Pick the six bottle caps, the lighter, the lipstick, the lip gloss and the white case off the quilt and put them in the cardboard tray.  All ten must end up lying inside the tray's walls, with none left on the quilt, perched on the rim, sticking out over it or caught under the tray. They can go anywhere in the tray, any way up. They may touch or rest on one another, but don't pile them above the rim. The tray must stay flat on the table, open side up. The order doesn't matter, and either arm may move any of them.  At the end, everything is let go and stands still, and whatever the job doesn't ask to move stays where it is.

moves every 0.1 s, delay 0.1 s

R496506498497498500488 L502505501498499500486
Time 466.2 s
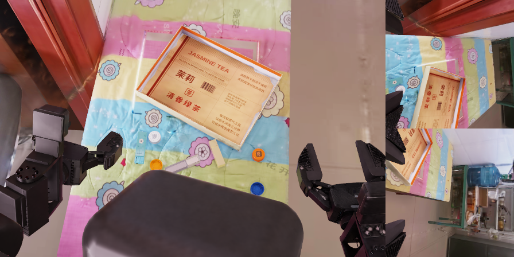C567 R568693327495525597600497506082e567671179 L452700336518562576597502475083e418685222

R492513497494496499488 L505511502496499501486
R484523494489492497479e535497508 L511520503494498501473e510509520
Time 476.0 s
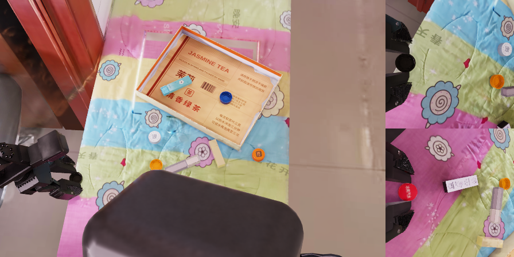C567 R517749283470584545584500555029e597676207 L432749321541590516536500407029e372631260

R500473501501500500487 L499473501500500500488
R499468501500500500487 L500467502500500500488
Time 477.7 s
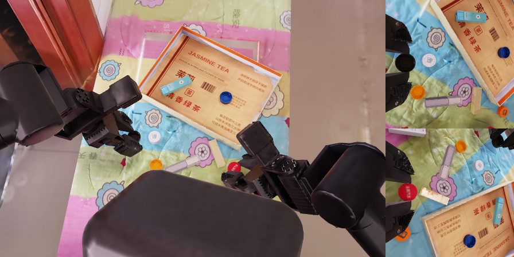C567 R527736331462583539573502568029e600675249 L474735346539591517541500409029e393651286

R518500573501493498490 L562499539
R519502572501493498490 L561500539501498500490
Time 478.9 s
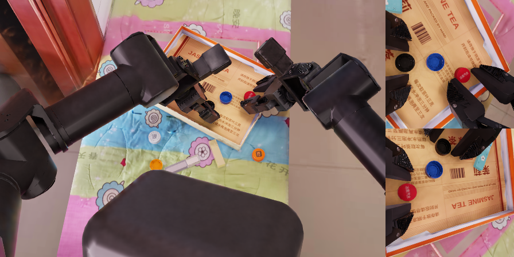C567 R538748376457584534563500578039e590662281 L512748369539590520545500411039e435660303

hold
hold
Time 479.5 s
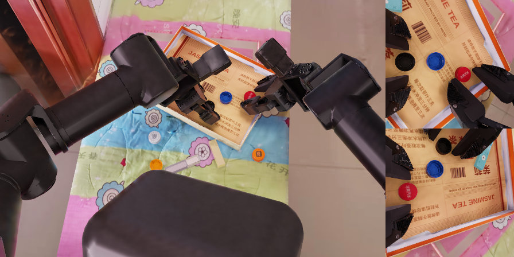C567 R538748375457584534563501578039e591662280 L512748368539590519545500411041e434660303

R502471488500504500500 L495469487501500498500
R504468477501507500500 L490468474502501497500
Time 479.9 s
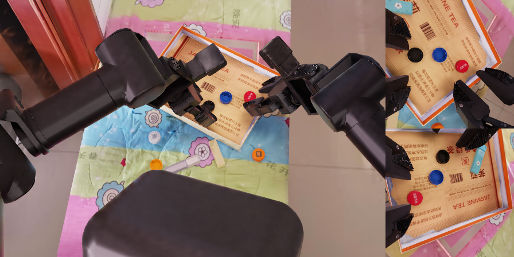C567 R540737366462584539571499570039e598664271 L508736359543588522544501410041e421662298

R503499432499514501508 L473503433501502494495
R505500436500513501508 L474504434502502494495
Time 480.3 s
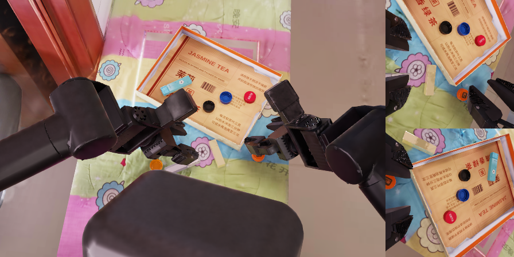C567 R541738344469584545582500558045e602673253 L498737337549584523541501409038e402664283

R503503482e499506481 L493505481e490503483
R500500494 L497502493e497503492
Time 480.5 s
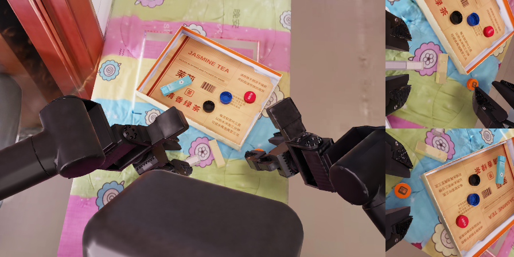C567 R541740336470584545583500555046e603675246 L495739330550584522541500409037e398664278

R500498501
hold
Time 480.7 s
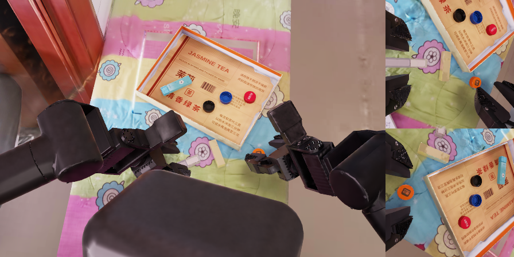C567 R541740337470584546584500555046e602675245 L495739330550584522541500409037e397665277

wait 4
R500508500 L501509500
R500517501 L501518500500501500500
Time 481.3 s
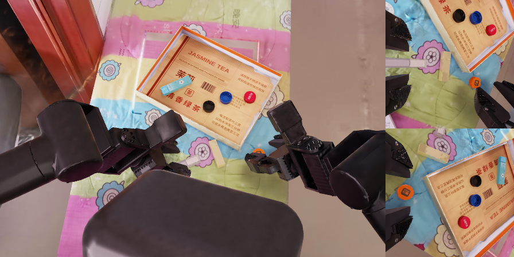C567 R541740337470583546584500555046e602675245 L496739330550583523541500409037e398665277

R500524498 L499525497
R501525497 L499525497
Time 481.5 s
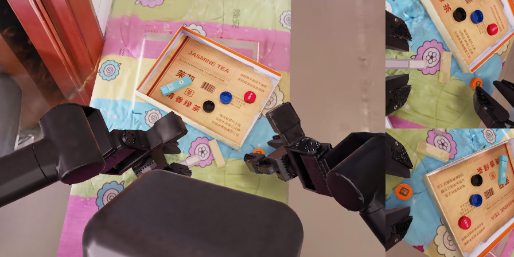C567 R541744338470583546584500555046e602676244 L495744330550583522540500408037e398666276

R502519498 L499518498
R502513498 L499512498
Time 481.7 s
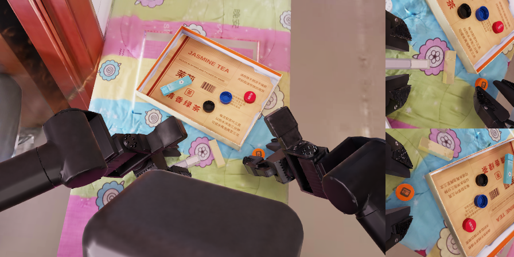C567 R541748337470583546584500555046e602676244 L495748330550584522540500408037e399667276

R501506499499500500469 L500506499500500500471
R501503499499500500469 L500504498500500500471
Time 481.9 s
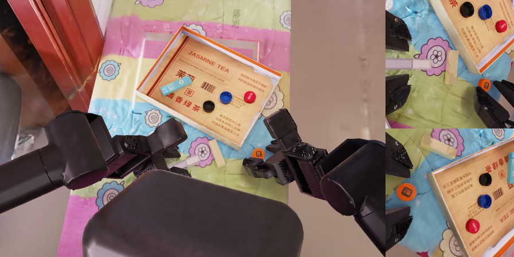C567 R541749337470584546584500555041e602676244 L495749330550584522540500408031e399667276

R501493500500500500475 L500494498500500500477
R501484500500500500487 L499485499500500500490
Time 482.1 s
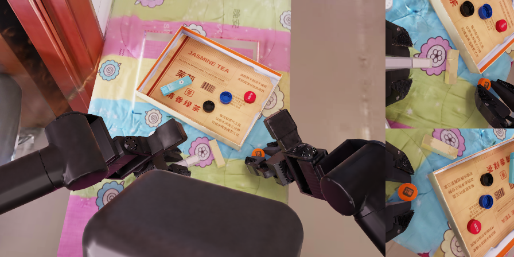C567 R541749336469584545583501555029e602676244 L495748329550584522540500408018e399667276

R501472502501501500487 L500474501500500500490
R502467503501501499487 L499468503501500500490
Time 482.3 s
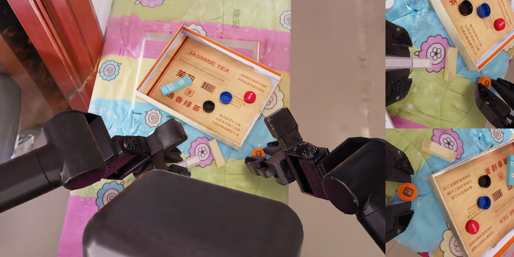C567 R541744336470584545584501555029e602676244 L495744329550584521540499408018e398666276

R500477504 L500478504
R499490504 L499492504
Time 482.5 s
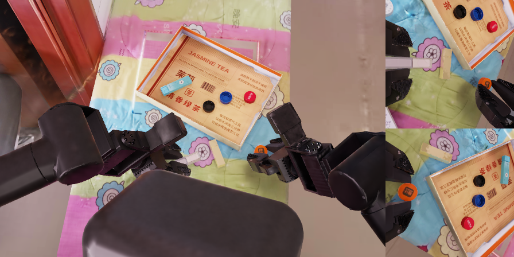C567 R541739336470584546584500554029e602675244 L496738329551583522540500408018e397665277

R500498502
R500499501
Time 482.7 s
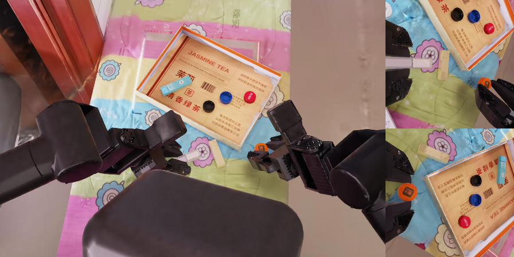C567 R541739337470584546584500554029e602675245 L495738330551583522540500408018e397664277

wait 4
R499495509 L501497508
R498491517 L503493516
R496493535 L509492534
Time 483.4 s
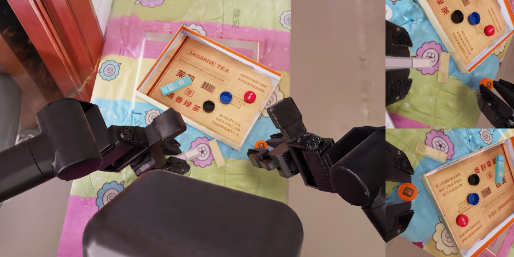C567 R541737340470584546584500554029e601675248 L496738332550584522540500408018e399664279

R494498548 L512494548500499500490
R494499560500499500490 L513496559501498500490
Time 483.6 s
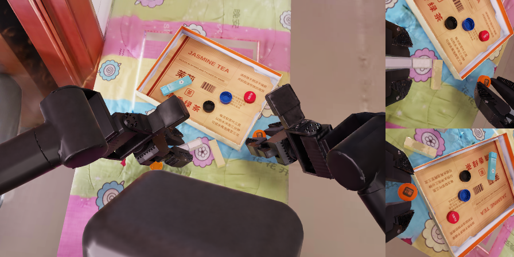C567 R540736349470584546584500554029e598674256 L498736342550584522541500409018e403664284

R493500563e481481553 L515497561500498500490
R495501564 L515500563500498500490
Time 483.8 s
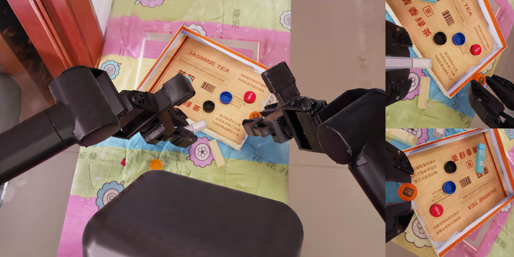C567 R538736362469583546583501555029e594671266 L501736353550584522542499409018e410663290

R496502562 L516501563501498500490
R497505549499499499490 L514507561
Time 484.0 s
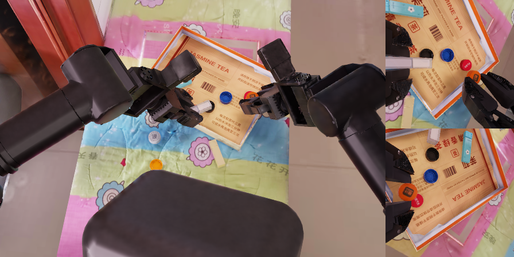C567 R537736375469583546583501556029e590667276 L504737366550584523544499410018e418662297

R499510537 L514511558501499501490
R501523521 L509518542
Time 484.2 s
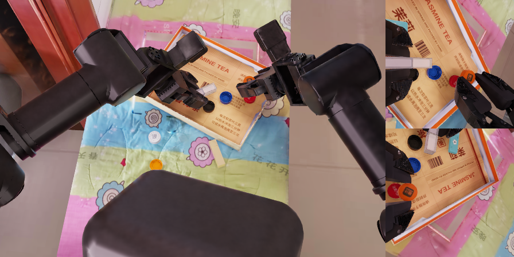C567 R536737383468583545582501557029e585664282 L507739378549583524544500410018e427660301

R501531509 L507522526500499500490
R503529500 L502522510
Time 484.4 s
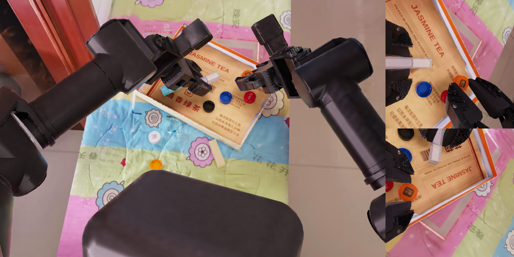C567 R536742386469583546583500556029e582663284 L509743384549583525545500411018e434659304

R502521498 L500517502
R501513497500500500514 L501510499500500500514
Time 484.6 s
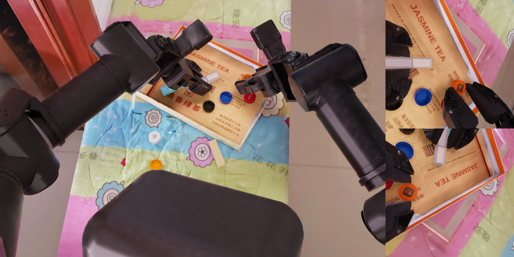C567 R537746386469583546583500556029e580664284 L508746385549583525546500411018e437659304

R500509496500500500512 L501507497500501501512
R500506497499500499510 L502503498500501501510
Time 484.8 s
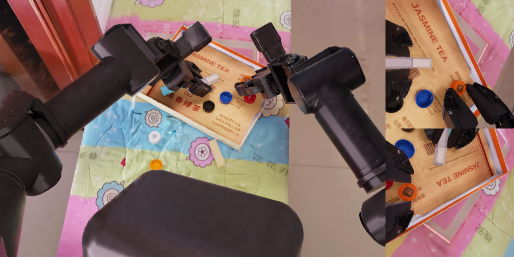C567 R536747385469583546583500556036e580664284 L508747385549584525545500411025e437659304

R501503499 L502501499
R500502499
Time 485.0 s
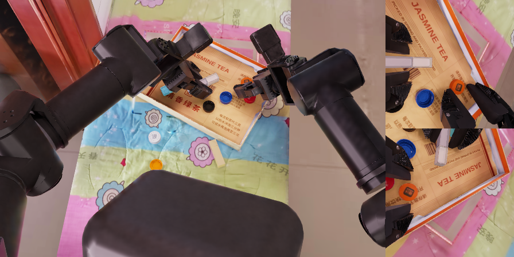C567 R536748385469584545583500556039e580664284 L509747385549584525545500411028e438659304

R501501499
R501502498 L500501498
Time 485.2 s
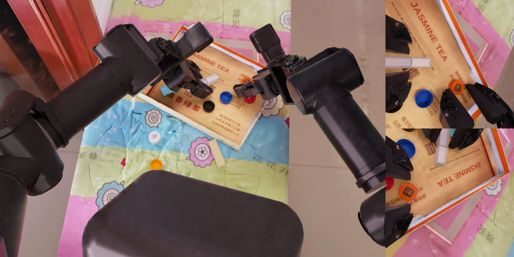C567 R537748385469584545583500556039e580664284 L509747385549584525545500411028e438659304

R500502499
hold
hold
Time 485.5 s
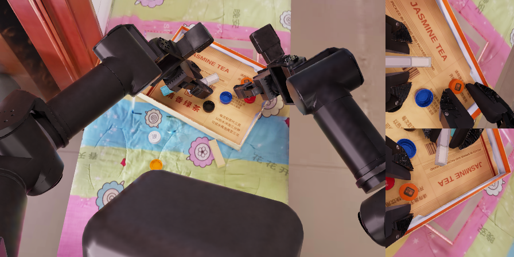C567 R537748385469584545583500556039e580664284 L509747385549584525545500411028e438659304

hold
hold
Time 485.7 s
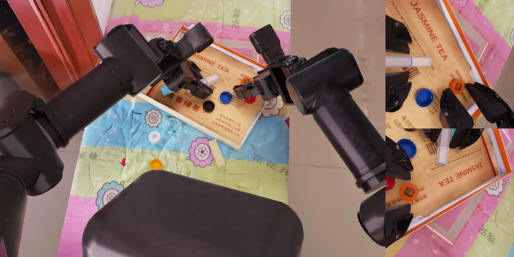C567 R537748385469584545583500556039e580664284 L509747385549584525545500411028e437659304

R499489498 L500493500
R498479495 L500486500
R490476479501499501500 L497477494
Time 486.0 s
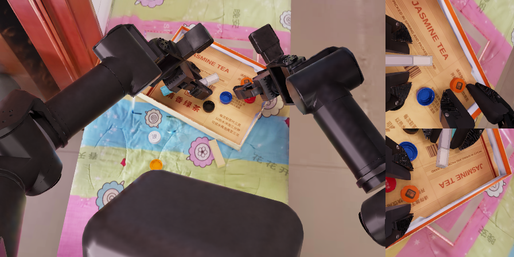C567 R536744384470584545583500556039e582664283 L508746384548584524545500410028e436659304

R482481460501498501500 L493473487501499499500
R474490442500496501500 L485479472500498499500
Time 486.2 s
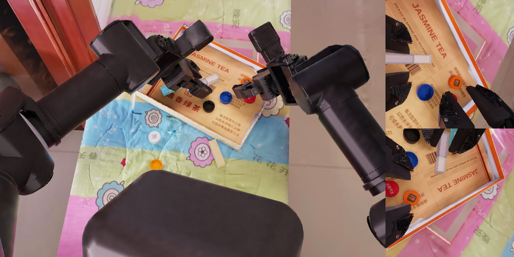C567 R533741377469584545582500557039e585667279 L507740381548584525545501411028e430659303

R470492436500495501500 L480487460500497499500
R469496433500494501500 L476494453500497499505
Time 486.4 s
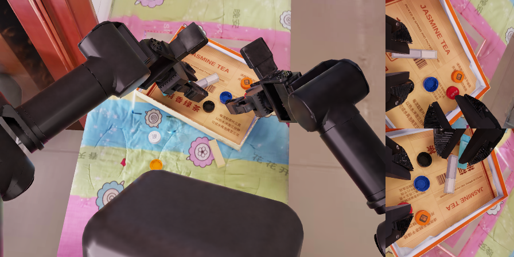C567 R527739364468584544581500559039e588671272 L503738374548584526547501412028e421660299

R469498433500493501500 L476497451500497499505
R471500433500494500500 L476499450500497499511
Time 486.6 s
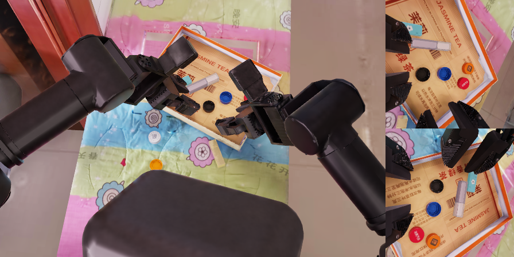C567 R521739351466584542578500563039e589676265 L497737364547584527549501413031e412663293

R471499432500494500500 L476500450499497499509
R470499432500494501500 L475501450499497500512
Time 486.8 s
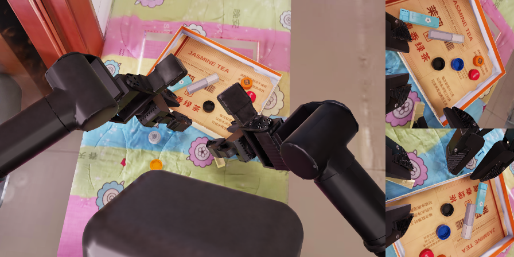C567 R515739338465584541575499566039e588679258 L492737354547584528551500414037e405664286

R469499432500494501500 L475501451500497500509
R470500433500495501500 L477502453500497500508e471501459
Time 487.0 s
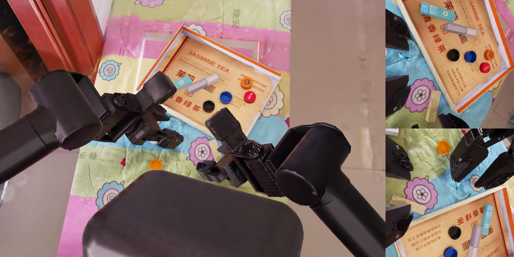C567 R510739326464584540573499568039e587682251 L487737345546584529552501415043e398664278

R468499432499495501500 L478503456499498500505e474497461
R475499444499497501500 L483505466
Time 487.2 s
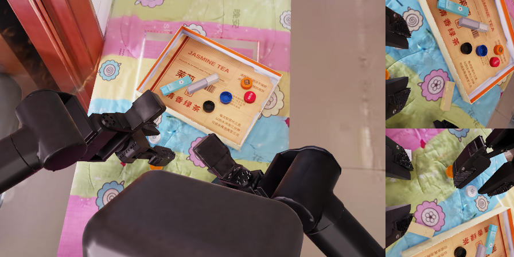C567 R504739313462584539571499571039e585685243 L483738336546584529553500415046e393663272

R479499457e500503483 L487507477500499499500
R491500478e505499495 L494504489
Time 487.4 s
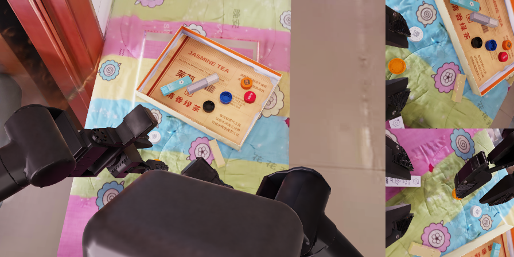C567 R499738304461584538570500571039e584686239 L480739331546584529554500416047e389662267

R498501493 L497501497
R501499502 L500498503
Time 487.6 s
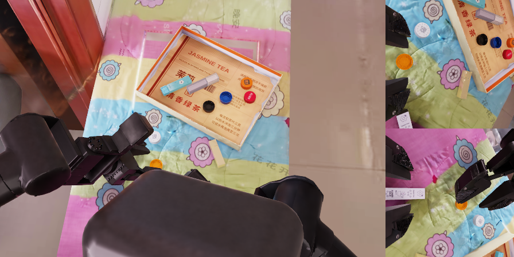C567 R498739302461584538570500572039e585686239 L479740329546584529554499416047e388662266

L500498503
L500499503
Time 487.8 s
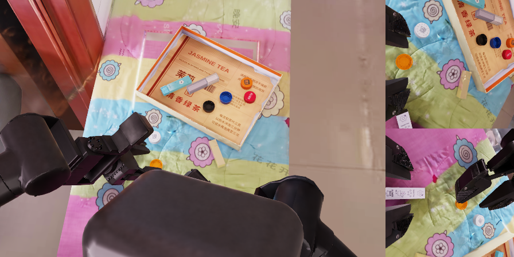C567 R498739302461584538570500572039e585686239 L479740330546584529554499416047e388662266

L500499502
hold
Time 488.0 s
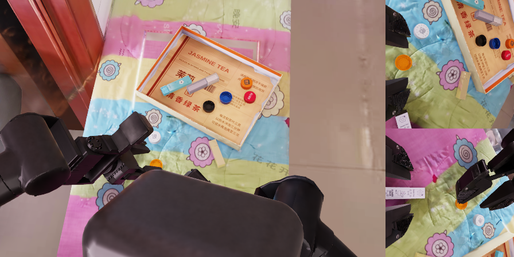C567 R498739302461584538570500572039e585686239 L479740330546584529554500416047e388662266

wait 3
R501509500 L500509500
R501518500 L500518500
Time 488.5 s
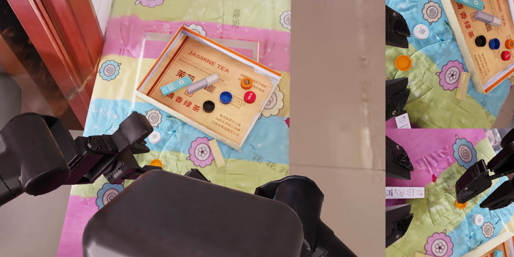C567 R498739303461583539570500571039e586686239 L479740331546583531554500416047e389662266

R502525498 L500525496
R500525497e510495505 L501525495
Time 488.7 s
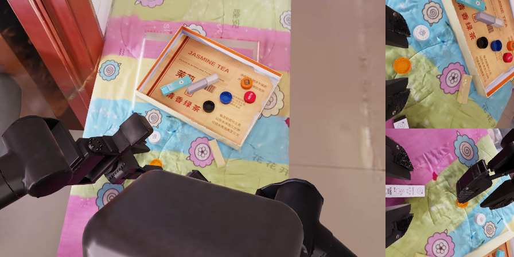C567 R498744303461583539570500571039e588685239 L479744331546583531555500416047e389663265

R501518497e507496505 L501518496
R501512498 L501512496
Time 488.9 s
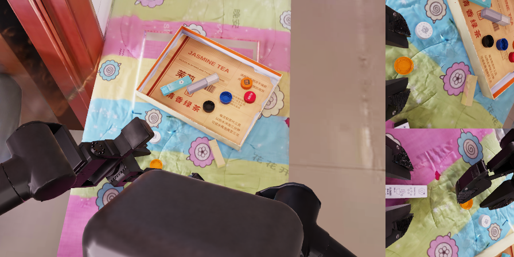C567 R498748303461584539570500571039e589684240 L479748331546583530555500416047e390664265

R500506499500499500469 L501506497500500500469
R500504499500499500469 L501504497499500500469
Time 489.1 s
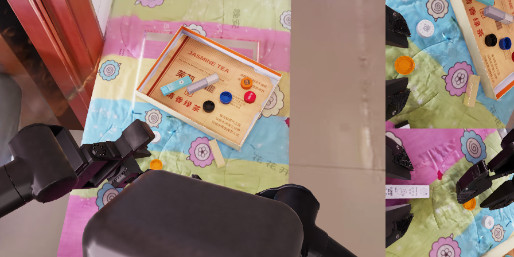C567 R498748303460583539570500572034e590684240 L479749331546583531555500416042e390665265

R501494499499500500475 L501494497499500500475
R501485499499500499488 L500485497499500501488
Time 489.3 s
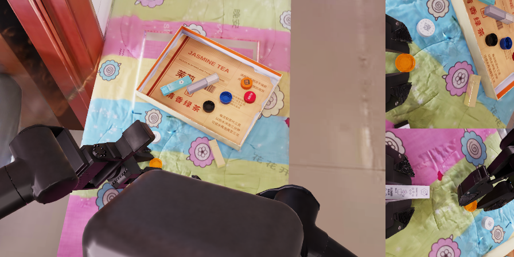C567 R499748302461584538569500572022e590684241 L479749330546584530555499416030e390664265

R499473501500500500488 L500473500500500500488
R498468499500500501488 L500467502501500500488
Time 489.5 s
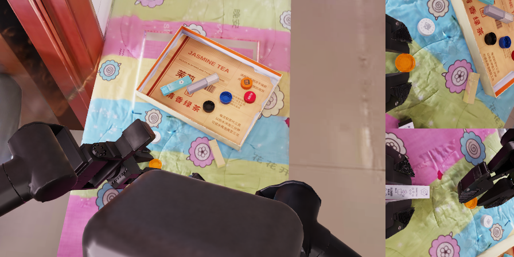C567 R499743302461584537569500572022e588684241 L479744329546584529555499416030e389663265

R499479501 L500478502
R499493500e500499503 L501492501
